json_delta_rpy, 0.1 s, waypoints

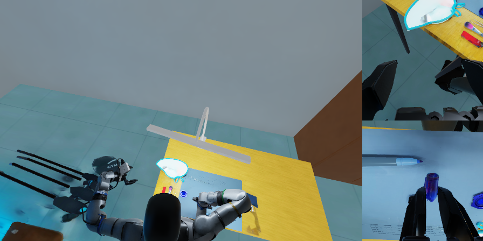R 143 -165 55, 1 -1 -100, 19 98 -1, 14. L 293 228 133, 38 -67 -64, -86 -50 2, 82. Camera -56 -37 1079, 62 -1 -78, 1 -100 2

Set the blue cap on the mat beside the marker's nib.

{"right": {"position": {"x": -3.2, "y": 2.2, "z": 0.4}, "rotation": {"roll": 0.4, "pitch": 0.4, "yaw": 0.5}, "grip": 0.00}, "left": {"position": {"x": 1.0, "y": 0.6, "z": 0.0}, "rotation": {"roll": 0.3, "pitch": -0.1, "yaw": -0.1}}}
